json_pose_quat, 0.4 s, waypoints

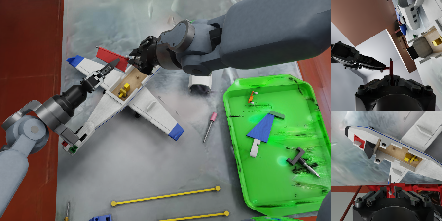R 577 -48 208, 59 36 -72, -73 63 -28, 16. L 590 -11 196, 39 -92 3, 48 17 -86, 6. Camera 113 41 900, 38 -16 -91, -38 -92 0
{"right": {"position": [0.577, -0.048, 0.208], "rotation": [0.370, -0.431, 0.822, 0.022], "gripper": 0.016}, "left": {"position": [0.590, -0.011, 0.196], "rotation": [0.324, 0.043, 0.694, -0.642], "gripper": 0.006}}

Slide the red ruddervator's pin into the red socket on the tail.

{"right": {"position": [0.555, -0.056, 0.228], "rotation": [0.350, -0.408, 0.843, 0.026], "gripper": 0.018}, "left": {"gripper": 0.000}}
